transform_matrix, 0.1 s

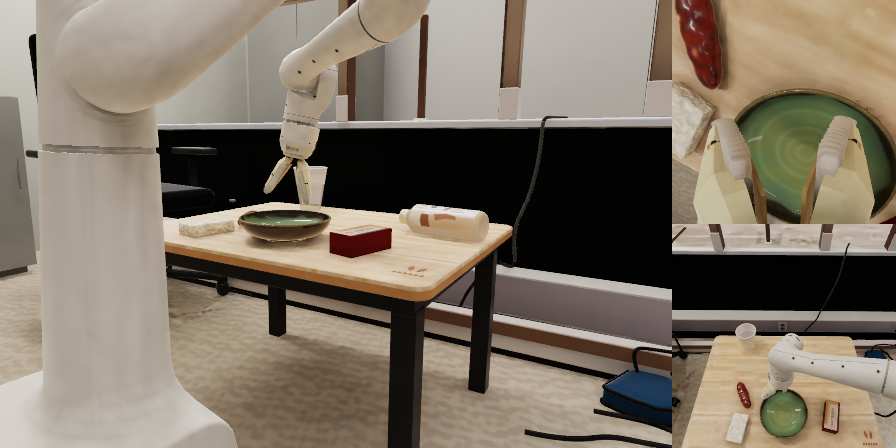R 470 26 90, -9 22 -97, 38 -89 -24, 79. Camera -415 -649 225, 84 51 -18, 52 -85 0
matrix: 0.919 0.384 -0.087 0.470 0.394 -0.892 0.221 0.026 0.008 -0.237 -0.971 0.090; gripper: 0.079

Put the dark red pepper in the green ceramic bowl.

matrix: 0.908 0.413 -0.069 0.477 0.418 -0.894 0.163 0.065 0.006 -0.177 -0.984 0.091; gripper: 0.084
